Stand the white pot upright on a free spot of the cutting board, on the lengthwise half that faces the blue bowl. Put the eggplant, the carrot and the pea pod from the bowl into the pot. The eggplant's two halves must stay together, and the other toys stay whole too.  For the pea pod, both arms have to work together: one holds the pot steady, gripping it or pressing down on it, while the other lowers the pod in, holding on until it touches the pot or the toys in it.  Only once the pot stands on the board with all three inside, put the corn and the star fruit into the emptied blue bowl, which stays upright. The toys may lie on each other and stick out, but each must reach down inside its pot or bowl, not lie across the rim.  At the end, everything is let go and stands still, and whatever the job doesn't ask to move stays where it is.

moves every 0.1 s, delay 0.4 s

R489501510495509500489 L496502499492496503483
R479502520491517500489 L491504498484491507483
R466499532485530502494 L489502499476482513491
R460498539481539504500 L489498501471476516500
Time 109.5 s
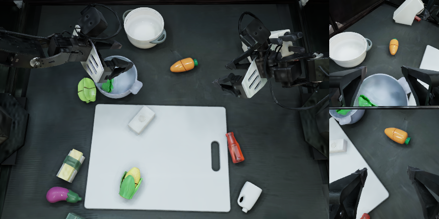C570 R537661333434568532560522577061 L480660345575557533452514586061

R459497540480545506500 L488497503475472522500
R462497539480547508500 L489500502477470526500
R463498538481547509500 L490502502482468529500
R463497539483547510500 L491503500487468531500
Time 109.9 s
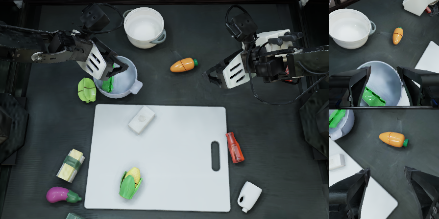C570 R530664339443574537577531556051 L476664343563573527437528572045

R463499540485545511500 L494502500493469530500
R463499539487543511500 L495503501498470529500
R469503535490533508500 L497504501501477523500
R476506531493524506500 L498505502502484518500
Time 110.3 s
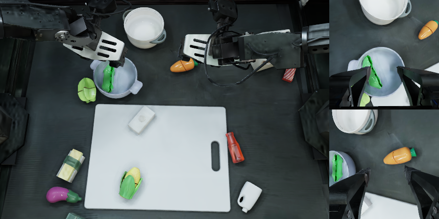C570 R517665350463581545590544496051 L471666343526594520407519532045

R486501522497513504500 L501501502502492510500
R492494513500506503500 L502497502502497504500
R495489508501502503500 L504494502
R496488506501501503500 L504494501
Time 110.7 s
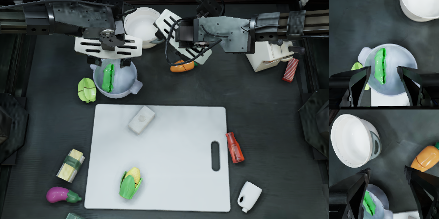C570 R505670361478586545573546449051 L468670343487598517401487497045

R497488506501501503500 L504494501
R497488506502501503500 L504494500
R497489506 L503495500
R498490504 L501496500
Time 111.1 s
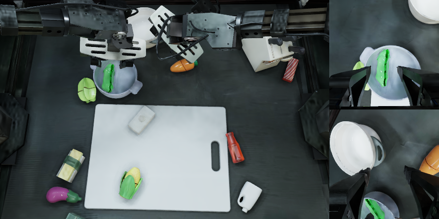C570 R503672364481587545568545442051 L468671344479596517402480492045

R498493502 L501497500
R499494502 L501497501
R499496501 L500497501
R500498500 L500498500
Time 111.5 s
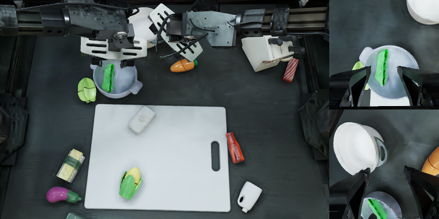C570 R503671365480587546567546442051 L468671344479596517402480492045

L501498500
hold
hold
hold
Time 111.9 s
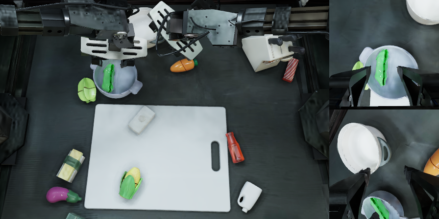C570 R502669365479586546567547442051 L468670344479596517402480492045

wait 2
R499506506 L497510495498498501500
R497512512 L495520491497496503500
R497520517 L491530488495494505500
R496527518 L487539487493493508500
R496526514 L486537491494494507500
R497523510 L486532495496496506500
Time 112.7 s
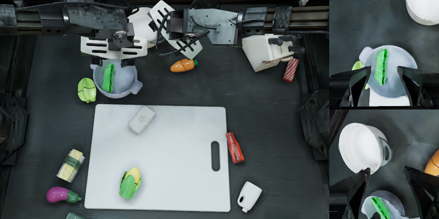C570 R502669367478586546566548442051 L469671343480597517402482490045

R498516505 L488522498497498504500
R499511502 L490515500498498503500
R500508502 L491510500498498503500
R500507501 L491509499498498503500
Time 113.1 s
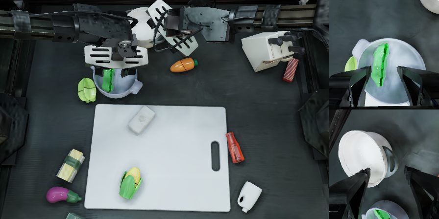C570 R500675372478586547565548442051 L467680340475596511404477486045

R500508500 L491509499498499503500
R501508500 L492509499499499503500
R501505500 L493507500499499503500
R500502501 L496504499
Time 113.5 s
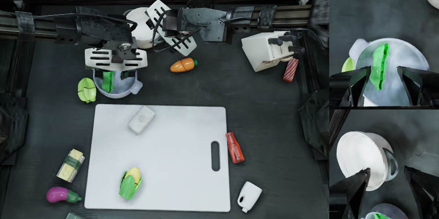C570 R500676372478586547565549442051 L467682340475596510404477486045

L497502500
hold
hold
hold
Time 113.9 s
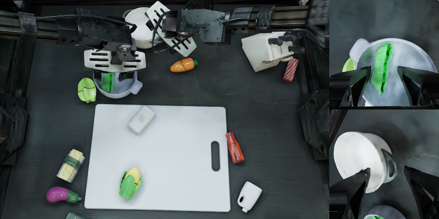C570 R500678372479586546566548442051 L465684340473596508405474485045

hold
R500501499500501500460 L500500500500500500460
R501501499499501500460 L500500500500500500460
R500500499499501501464 L500500500500500500469
R499500500500500501476 L500499500500500500469
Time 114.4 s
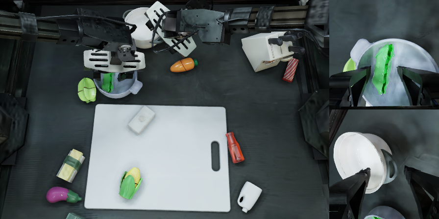C570 R500678372479586546566547442051 L465684340472596508405474485045

R499499499500500500476 L501499500500500500469
R500500499500500500476
R500484499 L502495500
R500469500 L504491500
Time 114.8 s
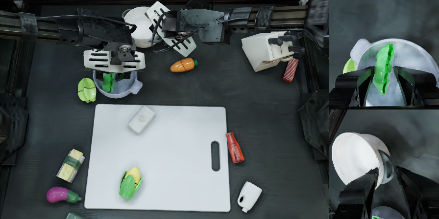C570 R500678372479586546566547442025 L465684340472596508405474485032

R509454498500497501490 L507484499
R518444497501494502490 L510478499
R537456491500491501490 L513471498
R551474486500488500490 L515466498501501497490
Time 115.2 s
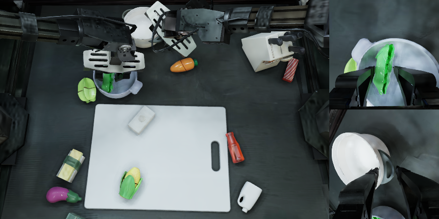C570 R500677372480587546567546441025 L464684339471595508405472485032

R557488478499486500490 L516463497500499496490
R556494473499485500490 L517462495499497495490
R552499465499484499490 L520465493498493495490
R549503459499483499490 L525467491498491495490
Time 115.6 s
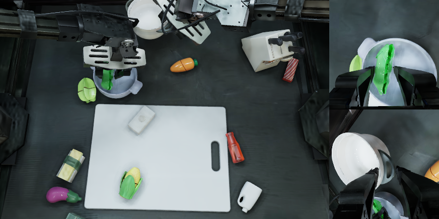C570 R508663370476587544571546448025 L465679340469595507406471483032

R540507451499482499490 L529474488498489494490
R533510446499481498490 L531481486497489495490
R520514439499481498490 L532488483496488495490
R511516436499480498490 L533492481496488494490
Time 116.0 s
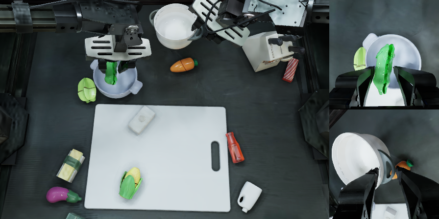C570 R527660361468587538581546462025 L470668338471596503407473477032

R501517435499480498490 L533494480496486494490
R495518436500481497490 L532495478496486493490
R488519439500483497490 L531497477496486493490
R483521441500484497490 L532499477497485493490
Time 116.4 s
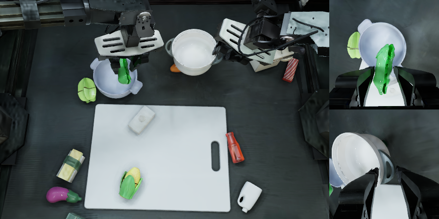C570 R538662341461587529588545483025 L480663334477597494411476461032

R481526447500486497490 L532500475497485492490
R478528453501488497490 L531500474497485492490
R483527470501491499490 L530501474497485492490
R490527484501495499490 L530501474498485491490
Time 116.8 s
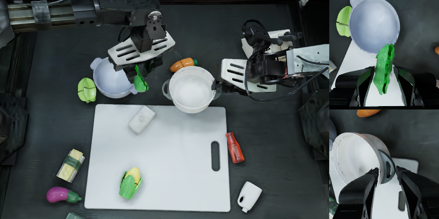C570 R535666320457588520590544501025 L490664328485598486420479444032

R497519495 L529502474498486491490
R502513498 L527503472498486492490
R504509498 L524505471498487493490
R505508498 L522507471499488494490
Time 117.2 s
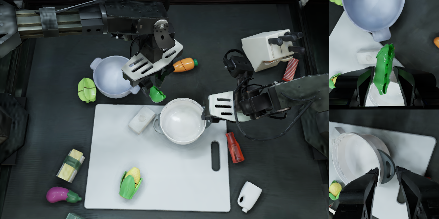C570 R529674308456588517590543511025 L499665321496598481432484428032

R505508498 L520508472499489494490
R505508498 L518508473499491495490
R504507498 L515510473499493496490
R503506498 L513511472499495497490
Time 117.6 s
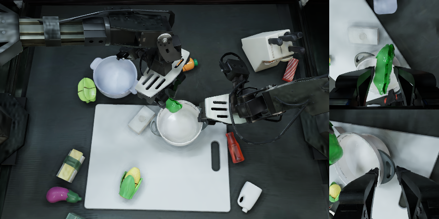C570 R528676308455588517589543511025 L507667315506598481444487418032

R503504498 L510510478500496497490
R503503498 L508508484500497497490
R502503499 L506507489500498497490
R501502499 L504508491
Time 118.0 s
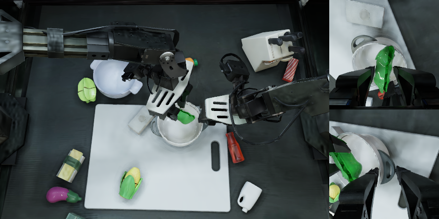C570 R528677308456588517590543511025 L514671307514597482456490411031

R501501499 L502504493
R501501499 L502500493
L501499494
R501501499 L502498494
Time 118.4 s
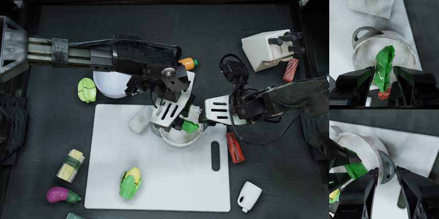C570 R529677308456588517590542511025 L516674304517597482459491409031

R501501499 L501497494
L501497494
L501498495
L501498497
L501498499
hold
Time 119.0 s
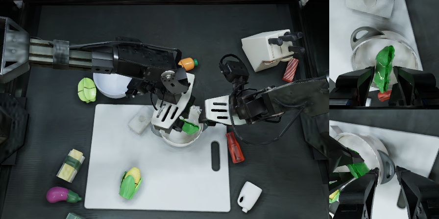C570 R529677308456588517590542511025 L516675304517597482459491409031

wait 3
L500501500
L499503500
L498505500500501498490
L497507500
L498506500500502498490
L498504501
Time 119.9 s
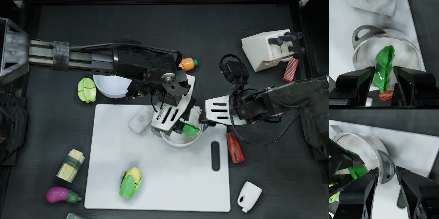C570 R529677308456588517590542511025 L516675303518597482459491409031

L498505501500502498490
L499503502
L499504502
L500504502
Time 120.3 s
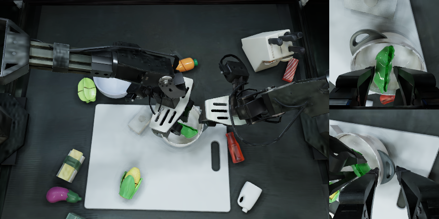C570 R529677308456588517590542511025 L515679303519597482457492410031

L499504502
L500505502
L499508503
L499508502
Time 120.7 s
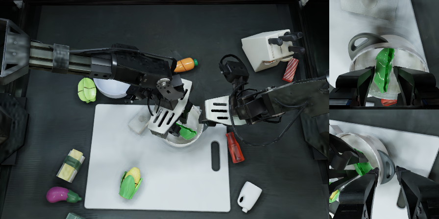C570 R529677308456588516590542511025 L515680302520596482456492411031

L498510502
L498512502
L499511502
L498509502
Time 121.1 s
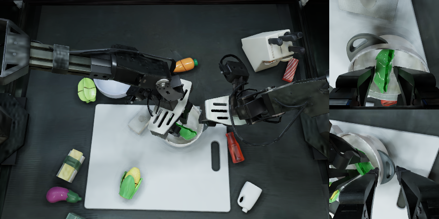C570 R529677308456588516590542511025 L515681302521596482456493411031

L498508502
L498508502
L500500500500500500490
L500500500
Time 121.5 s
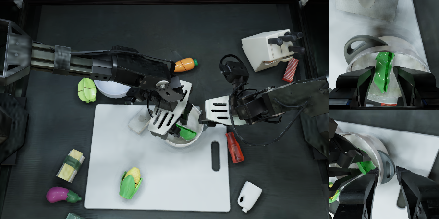C570 R529677308456589516590542511025 L515682302521596482456493410031

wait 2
R500500500500500500518 L500500500500500500514
R500500500500500500518 L500500500500500500510
R500500500500500500515 L500500500500500500507
R497496502
R497496502
R497496502
R497496502
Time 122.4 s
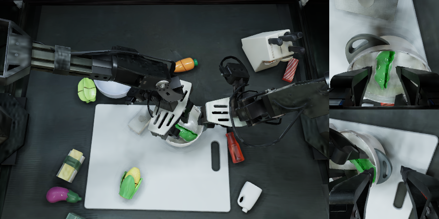C570 R530679307458589516591540513042 L515682302522596482456493410041

R504483499502496501500 L497486503
R511469496505490499500 L494473506
R521459494514477497500 L486456515501514501500
R526455491522467496500 L480446524503527501500
R527456491527461499500 L478455536504537501500
R528462492528460501500 L477466543505542500500
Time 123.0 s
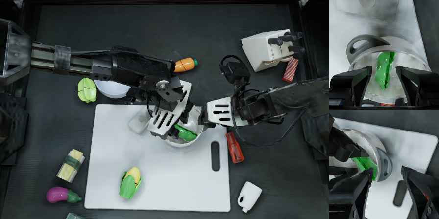C570 R532674307457589517590540518042 L514680302520596481455492411041

R527465494528460506500 L482479545505544499500
R525465494528460510500 L486484544505544499500
R525464494525460516500 L492491543506544499500
R526463493523460519500 L497497544507544499500
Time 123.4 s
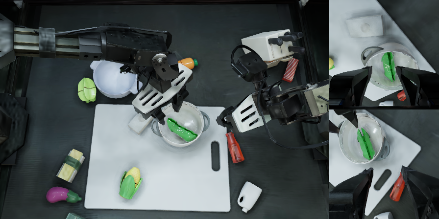C570 R539660305451584521575529560042 L506669309509597479426492433041

R524467493516467519500 L504500544507545498500
R522472492510473517500 L509502544506545497500
R518478494505482513500 L516503542506545496500
R514482497501488510500 L521504540505544495500
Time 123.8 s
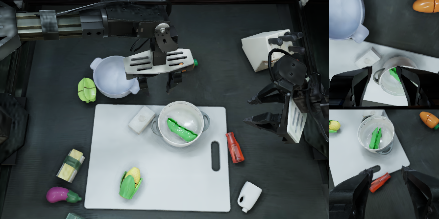C570 R548646303428568515531511595042 L500665322498598483401496485041

R510487496499492506500 L528505539505544495500
R507490498497496504500 L532505537504544494500
R503496496497497501500 L537506534503541494500
R500500497497499499500 L539507532503538493500
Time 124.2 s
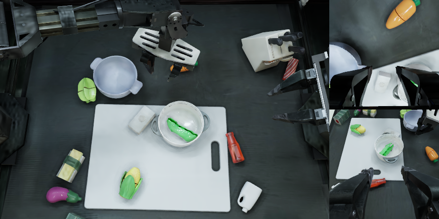C570 R557634301413548495493498600042 L502667337493600493413498550041

R498502499497500499500 L533509525502528494500
R498502499 L525512518502519495500
R498502500 L515505513501509496500
R498503500 L508498509501503497500
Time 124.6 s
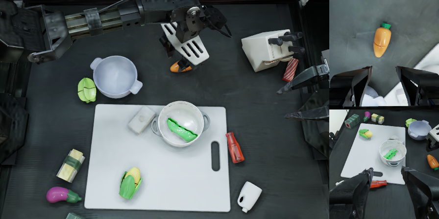C570 R559631300411544491489499599042 L513672347496600498453500588041

R498503500 L505493507
R498503500 L503493507
R499502500 L503493507
L503493507
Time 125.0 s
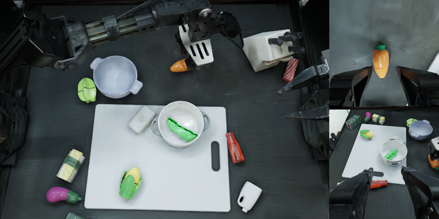C570 R559631300411544490489500599042 L519676351498600499469501595041

L502494506
L501497503
hold
L501498500
